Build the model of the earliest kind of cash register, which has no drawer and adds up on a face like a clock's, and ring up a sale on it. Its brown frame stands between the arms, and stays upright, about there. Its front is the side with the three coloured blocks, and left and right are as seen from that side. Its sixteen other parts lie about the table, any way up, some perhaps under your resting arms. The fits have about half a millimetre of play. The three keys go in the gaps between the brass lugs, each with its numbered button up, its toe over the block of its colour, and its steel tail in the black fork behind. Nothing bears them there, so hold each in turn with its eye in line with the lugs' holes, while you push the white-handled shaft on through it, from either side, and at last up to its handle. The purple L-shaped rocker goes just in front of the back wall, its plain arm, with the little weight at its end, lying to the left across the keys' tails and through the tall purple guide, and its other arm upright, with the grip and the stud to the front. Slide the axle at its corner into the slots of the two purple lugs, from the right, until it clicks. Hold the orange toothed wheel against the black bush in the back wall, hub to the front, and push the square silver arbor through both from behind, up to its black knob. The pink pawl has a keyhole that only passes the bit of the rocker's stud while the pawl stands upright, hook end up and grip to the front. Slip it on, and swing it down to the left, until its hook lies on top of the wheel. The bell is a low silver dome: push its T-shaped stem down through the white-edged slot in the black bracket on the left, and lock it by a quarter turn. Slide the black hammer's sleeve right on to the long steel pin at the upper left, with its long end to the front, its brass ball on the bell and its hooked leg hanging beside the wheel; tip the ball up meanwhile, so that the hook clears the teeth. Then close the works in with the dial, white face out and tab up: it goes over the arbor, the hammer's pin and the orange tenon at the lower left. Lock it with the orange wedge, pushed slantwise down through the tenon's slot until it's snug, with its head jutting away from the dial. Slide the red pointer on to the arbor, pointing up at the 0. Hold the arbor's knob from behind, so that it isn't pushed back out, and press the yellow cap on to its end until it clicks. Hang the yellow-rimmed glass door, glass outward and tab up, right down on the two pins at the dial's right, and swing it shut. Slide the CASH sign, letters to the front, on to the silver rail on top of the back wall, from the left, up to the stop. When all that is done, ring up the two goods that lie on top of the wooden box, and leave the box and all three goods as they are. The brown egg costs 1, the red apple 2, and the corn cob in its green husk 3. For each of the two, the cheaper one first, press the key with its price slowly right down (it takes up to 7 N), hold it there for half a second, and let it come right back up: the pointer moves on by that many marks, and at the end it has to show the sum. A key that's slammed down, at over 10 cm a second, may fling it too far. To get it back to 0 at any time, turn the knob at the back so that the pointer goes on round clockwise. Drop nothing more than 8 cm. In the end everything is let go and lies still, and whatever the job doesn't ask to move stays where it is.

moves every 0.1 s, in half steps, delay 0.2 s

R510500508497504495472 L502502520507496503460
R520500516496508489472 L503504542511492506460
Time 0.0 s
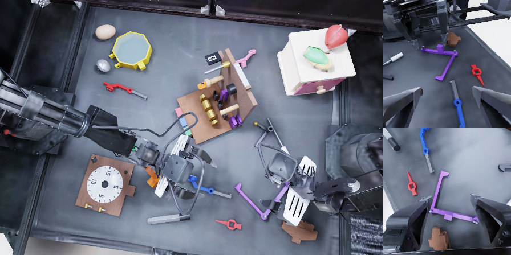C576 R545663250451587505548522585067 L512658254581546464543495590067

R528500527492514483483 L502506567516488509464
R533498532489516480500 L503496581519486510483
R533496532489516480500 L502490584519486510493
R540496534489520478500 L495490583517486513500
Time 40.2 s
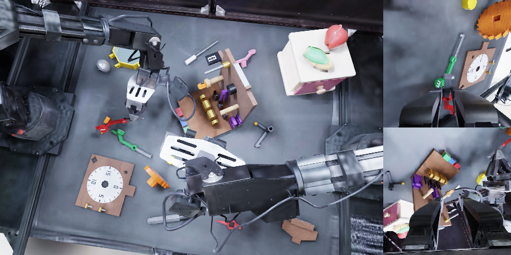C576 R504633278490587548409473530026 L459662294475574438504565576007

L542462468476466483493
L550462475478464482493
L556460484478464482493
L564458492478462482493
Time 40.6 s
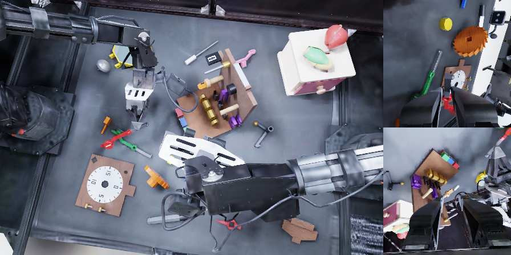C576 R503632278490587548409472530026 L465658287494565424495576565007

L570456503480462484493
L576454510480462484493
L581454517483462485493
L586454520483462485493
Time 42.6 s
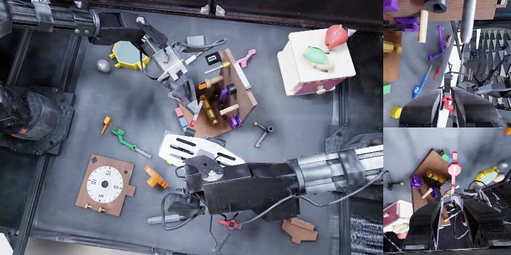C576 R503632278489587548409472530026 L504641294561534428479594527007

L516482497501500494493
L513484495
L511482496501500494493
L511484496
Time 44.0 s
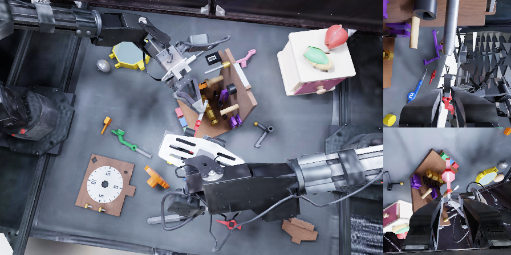C576 R503632278489587548409472530026 L507639293563531429482595526007

R501536512502500502500
R501530512
R503530512
R503528512
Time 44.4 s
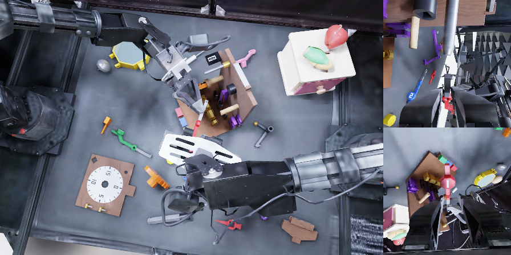C576 R502636280486586549409469528026 L506639293563531429482595526007

R504526511
R504526509
R504528509
R504530511
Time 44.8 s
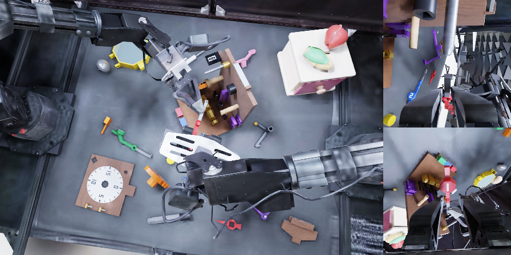C576 R501638281485586549409468528026 L506639293563531429482595526007

R504530511
R506528507
R505524505
R505524503
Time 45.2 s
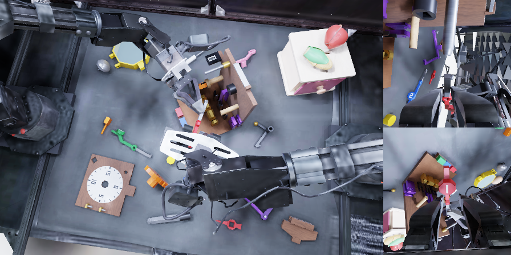C576 R501640282484586549410468528026 L507639293563531429482595526007

R507522505
R507522503503502495474
R504522501501502496474
R502514502502500498488
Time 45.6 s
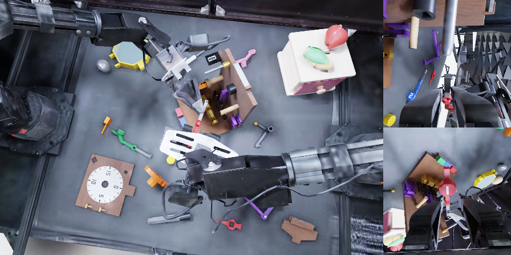C576 R501641282484586549410468528019 L506639293563531429482595526007

R502512500502500498494
R502508502502500498494
R504508499500500498494
R502508498 L502496498
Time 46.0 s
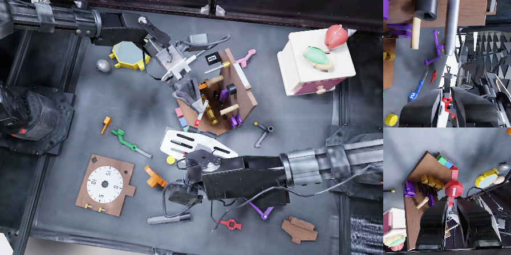C576 R501642283485585550410468528006 L506640294563532429482595527007

R502506500 L502496498
R502504498
R502506500 L502498498
R500506498
R502504498
R502506498 L502496498
R502504498
R500504500
R502504498
R502504498
hold
R502504498
R502504500
R500506500
R502506498 L500500500498500500514
R502504500 L500500500500500500512
L498506500502502502508
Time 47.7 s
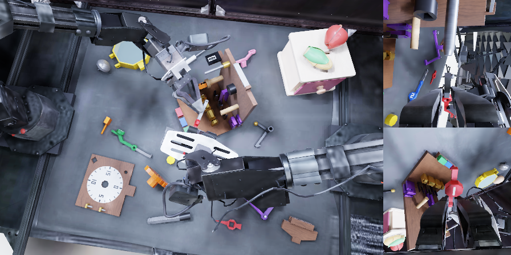C576 R501642283485585550409468528006 L507639293563531429482595525009

R498494502 L495514505507502503500
R498492500 L495514505507502503500
R500494500 L495512507
R500494502 L495510505
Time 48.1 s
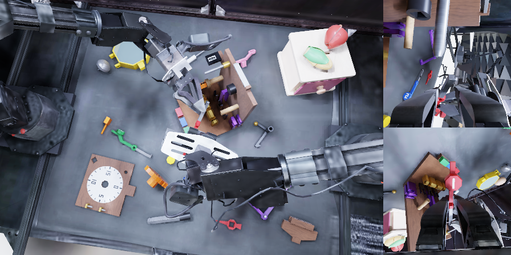C576 R502643282486586549409469528006 L507638293563529428482596523018

R498494500 L497508505
R500494500 L498506502
R498494502 L498504502
R498494500
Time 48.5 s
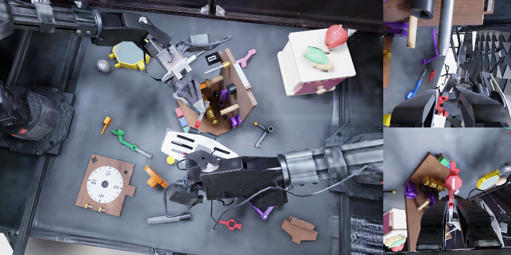C576 R502643283486586549409469528005 L507639293563531428482595525018

R498496500
R498496498 L498502502
R500496500
R498496498
hold
R498496498
R500496498
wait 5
R498496498
hold
hold
hold
hold
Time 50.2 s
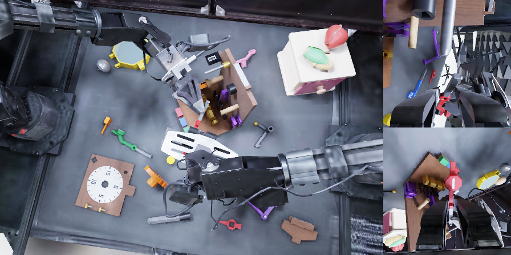C576 R502643283486586549409469528005 L507639293563531429482595526018

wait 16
L502500500
L503502497
L503502497500500500481
L503502497500500500481
L501504496500500500490
L503502497500500500491
L503502497500500500491
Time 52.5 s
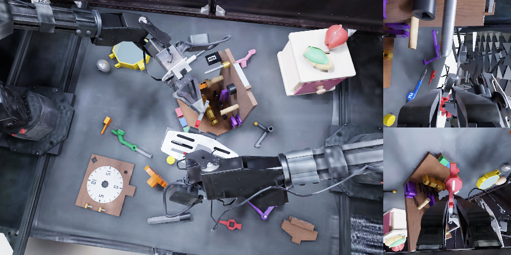C576 R502643283486586549409469529005 L507639293563531429481595525009

L501500496
L501502496
L501502496
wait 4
R500500500500500500515
R500500500502500500516
R500500500500500500512
L498502502500500500493
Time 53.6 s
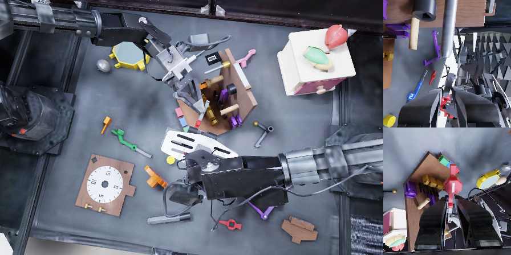C576 R502643283486586550409469528013 L507639293563531429481595526008

L499502506500500500493
L499504506500500500493
L499502504
L501500506
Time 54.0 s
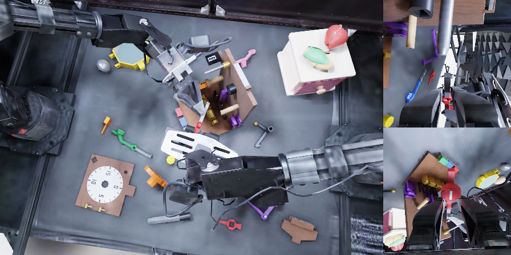C576 R502643283486586550409469528020 L507639292563531429482595525007

L499500506
hold
hold
hold
hold
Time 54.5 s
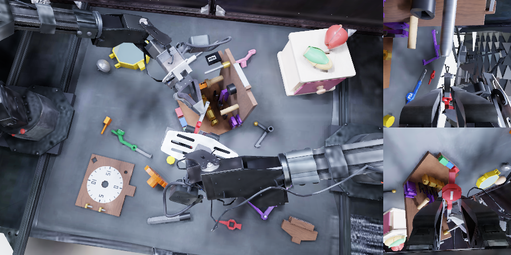C576 R502643283486586550409469528020 L507639293563531429482595525007

hold
hold
R500502498498504502500
R502502498497508505500
R500502498497506505500
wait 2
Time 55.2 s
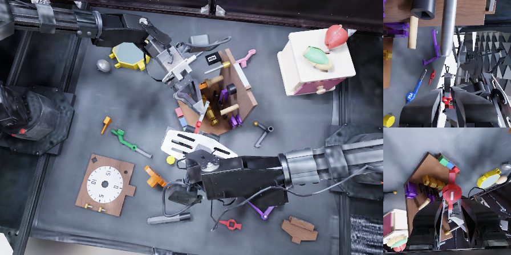C576 R502643283486586549410468531020 L507639293563531429482595525007

hold
R502500502500502500480
R502500500500502500480
R502500500500500500492
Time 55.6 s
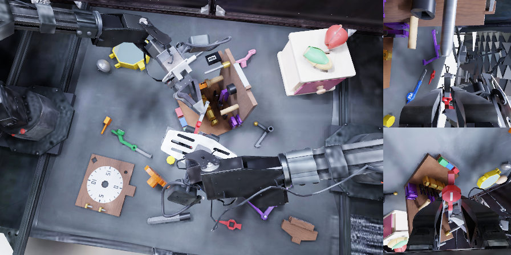C576 R501643282486586549411468531014 L507639293563531429482595525007

R502500502500500500494
R502500500500500500494
R502500500500500500494
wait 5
L500502500500500500514
L500500500500500500512
L502500500500500500509
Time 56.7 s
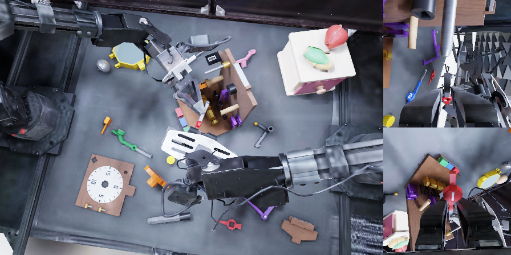C576 R502643282486586549411467532007 L507639293563531429482595525008

hold
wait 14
L493494508
L485492516
L472486531
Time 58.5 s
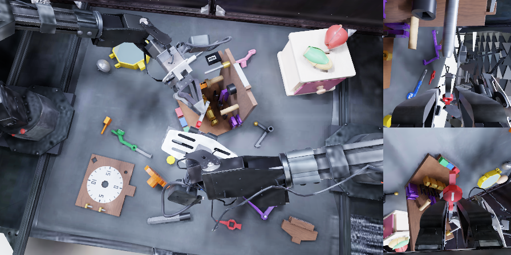C576 R502643282486586549411467532007 L507639293563531429482595525018

L463476545
L462476541
L466480532
L467494519514494499500
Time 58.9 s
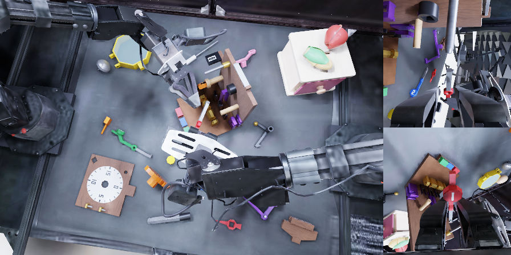C576 R502643282486586549411467532007 L503638298563531429482595525018

L465502516528486498500
L464508514538482498500
L464508514542482497500
L464512512542482497521
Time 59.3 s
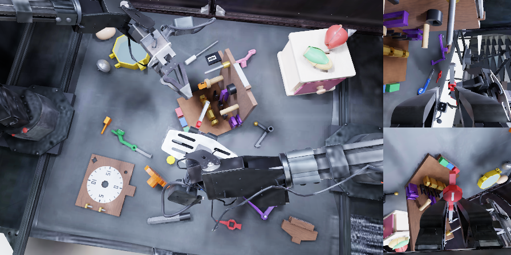C576 R502643282486586549411467532007 L499637302566538436480592534018

L463514508540482497521
L463516510541482499512
L464516512541482499500
L462526512542482503500
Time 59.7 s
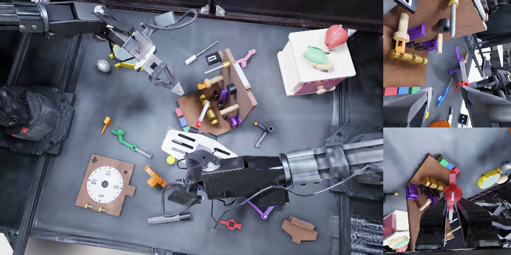C576 R502643282486586549411467532007 L494638305574550455477581553037

L462534512541482508500
L465540518539482508500
L471540525541482508500
L476538532538482506500
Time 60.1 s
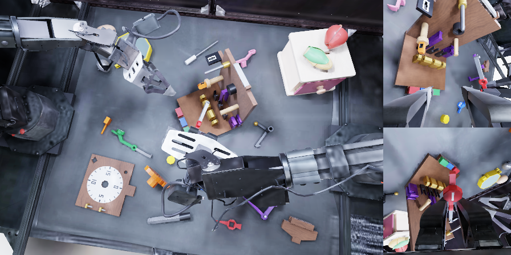C576 R502643282486586549411467532007 L488642308577560477468566568038

L482536539538484504500
L489534543537486502500
L494532546535486501500
R499502513498508498494 L498540549533486503500
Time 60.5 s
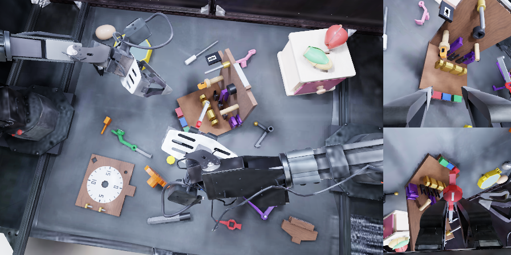C576 R502643282486586549411467532007 L486647314576564499459550576038

R496508519496514499494 L501546551532488505500
R492512539493528497494 L506552554531486510500
R489516552489536498494 L504560558529484512500
R489514552489538496494 L507566562527482511500
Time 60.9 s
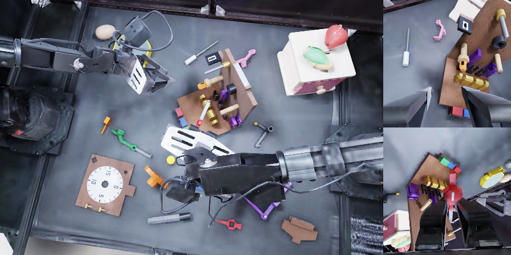C576 R502644284489587548412469537007 L487651323576562518453535581038

R488514550489536498494 L512560565530484508500
R490512537489528498494 L514548554530492506500
R490510537490528500494 L516548554534494505500
R490512539489532498494 L518552555536494505500
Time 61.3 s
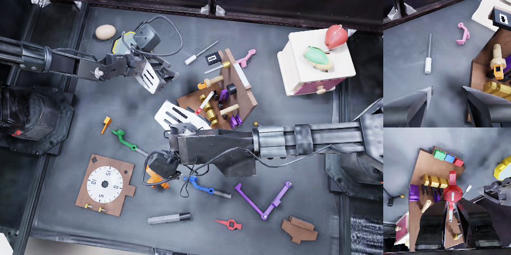C576 R501647293502590544422474557007 L488662333570562535444518580038

R492508537492526500494 L516542544531496501500
R490510541491530498494 L512534534527498500500
R489512543489534498494 L512530526525502501500
R492518547485538499494 L509518514516502501500
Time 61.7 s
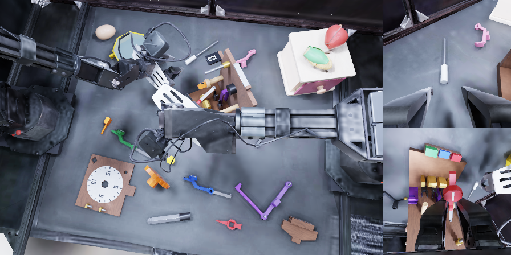C576 R500649299510592538433478571007 L490670342567557549440502580038

R496520548485536499494 L506506507508502498500
R504526538484530499494
R506526529484526499494
R508528517484518499494
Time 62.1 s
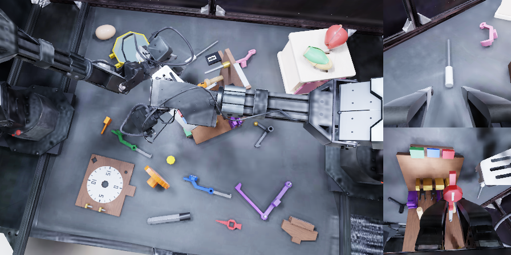C576 R499654307519594527449486585007 L491673345566553552440496580038

R508528509486512501494
R507522505488508501494
R508522500492504500494
R508522498494502499494 L498502498
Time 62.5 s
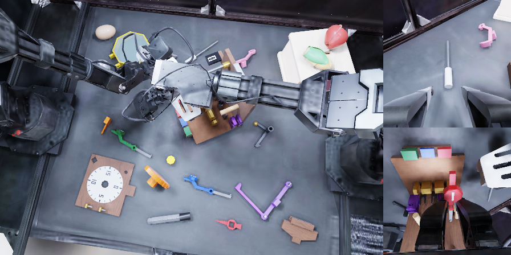C576 R501658310522596517459494591007 L492673345567552553441495580038

R508520498 L496504499
R506516499496500499494 L496504499
R506514499 L496502499
R508514500494500499494 L496502499
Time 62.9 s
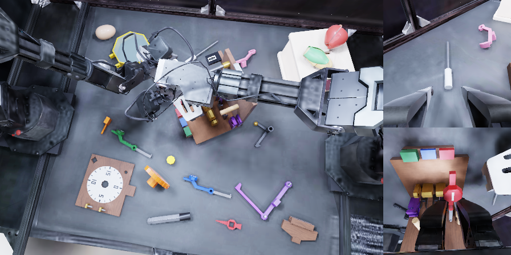C576 R502662310523596514460497591007 L492673345567552553441495580038

R508514500 L498502498
R506510501
R502502502
hold
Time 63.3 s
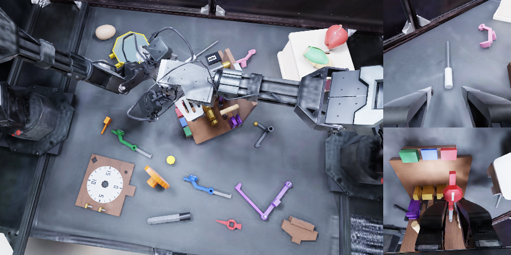C576 R503664310523597512460499592007 L492673345567552553441495580038

hold
hold
hold
hold
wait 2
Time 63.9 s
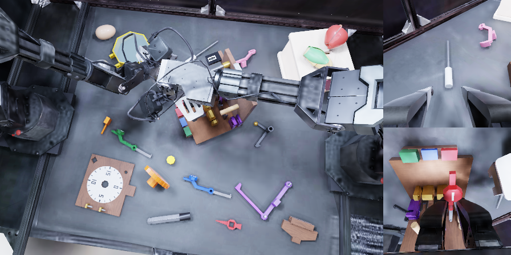C576 R503665310523597511460499592007 L492673345567552553441495580038

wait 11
L505504503
L512508508
L520516516
L527514521
L525512523
L524508524
